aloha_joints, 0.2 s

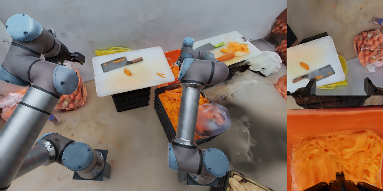R joints 82 -27 58 -121 -90 -116, 828 -285 269, 1 0 -100, -95 -32 -1, 2. L joints 72 -125 113 -103 -81 -14, 381 365 778, 47 1 -89, 1 100 2, 88. Camera -134 13 1310, 54 2 -84, 4 -100 1
[1.258, -2.189, 1.970, -1.805, -1.412, -0.250, 1.00, 1.435, -0.475, 1.008, -2.113, -1.578, -2.018, 0.02]

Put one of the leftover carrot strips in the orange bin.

[1.258, -2.189, 1.970, -1.805, -1.412, -0.250, 1.00, 1.435, -0.423, 1.007, -2.155, -1.579, -2.018, 0.36]
